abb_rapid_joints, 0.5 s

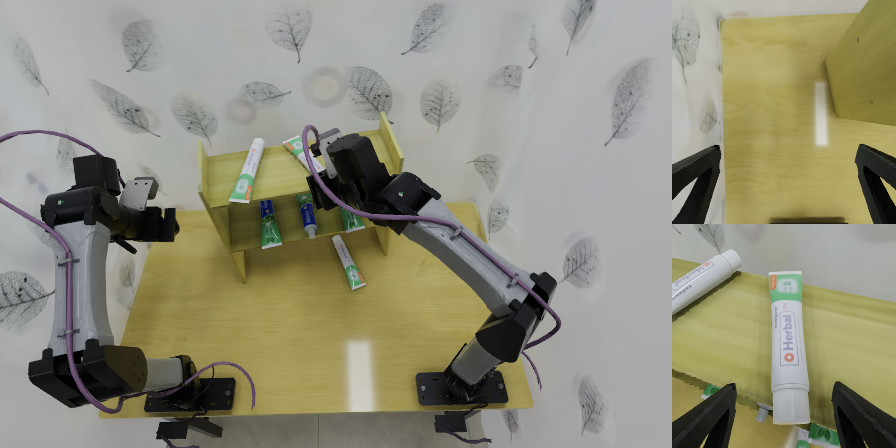R joints 46 90 103 -45 14 9, 338 -16 385, 74 43 -52, 50 -87 0, 60. L joints 12 75 91 -79 6 12, 280 356 297, 46 0 -89, -2 -100 -1, 90. Camera -183 -42 959, 57 1 -82, -2 -100 -2
T_ROB_R: MoveAbsJ [45.9,90.0,102.9,-45.3,13.5,8.7], vmax, fine, tool0;
T_ROB_R: g_MoveTo 60.4;
T_ROB_L: MoveAbsJ [12.1,75.4,90.9,-78.7,5.6,11.9], vmax, fine, tool0;
T_ROB_L: g_MoveTo 89.6;

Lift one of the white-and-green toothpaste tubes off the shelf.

T_ROB_R: MoveAbsJ [44.6,92.4,101.4,-42.2,12.1,7.7], vmax, fine, tool0;
T_ROB_R: g_MoveTo 60.0;
